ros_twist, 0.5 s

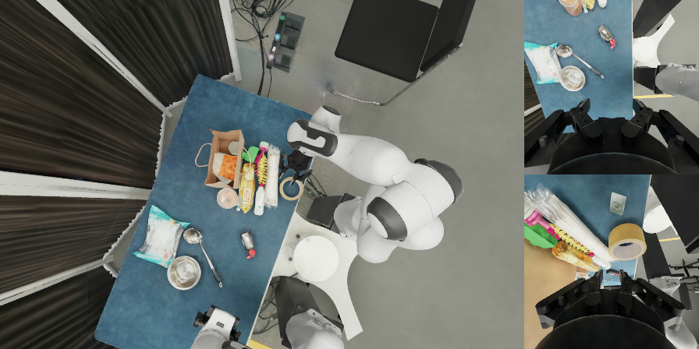R 312 -283 121, 11 75 -65, -99 15 1, 36. L 332 245 309, -1 1 -100, -100 3 1, 85. Camera 362 -160 1422, 3 -7 -100, -91 -40 0

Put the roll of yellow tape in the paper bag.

right_twist: {linear: {x: 0.003, y: 0.019, z: -0.096}, angular: {x: 0.00, y: -0.01, z: -0.34}}
right_gripper: {position: 0.036}
left_twist: {linear: {x: 0.000, y: 0.000, z: 0.000}, angular: {x: 0.00, y: 0.00, z: 0.00}}
left_gripper: {position: 0.085}
